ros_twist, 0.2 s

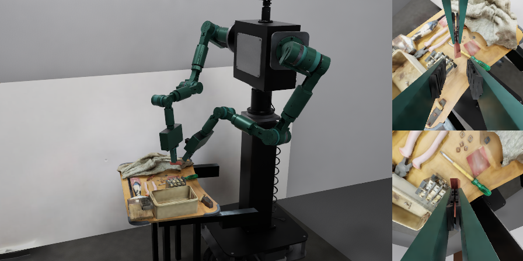R 381 -67 149, -7 6 -100, -70 -71 0, 3. L 332 -13 178, 37 -40 -84, -74 -67 -1, 30. Camera 900 1677 966, -32 -88 -34, -94 34 0

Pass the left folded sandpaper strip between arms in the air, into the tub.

right_twist: {linear: {x: 0.004, y: -0.005, z: 0.000}, angular: {x: 0.00, y: 0.00, z: 0.00}}
right_gripper: {position: 0.000}
left_twist: {linear: {x: 0.003, y: -0.060, z: 0.030}, angular: {x: -0.13, y: -0.06, z: 0.18}}
left_gripper: {position: 0.029}
